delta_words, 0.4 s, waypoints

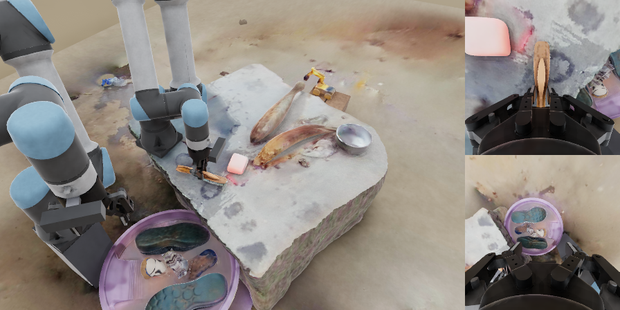R -278 565 319, -2 100 1, -96 -1 -26, 85. L -112 832 682, 0 100 0, -32 0 -95, 22. Camera 876, 0 73 68, 100 0 0

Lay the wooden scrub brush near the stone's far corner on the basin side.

R right 0 L up 27 near 2 tipaway 0 close 22
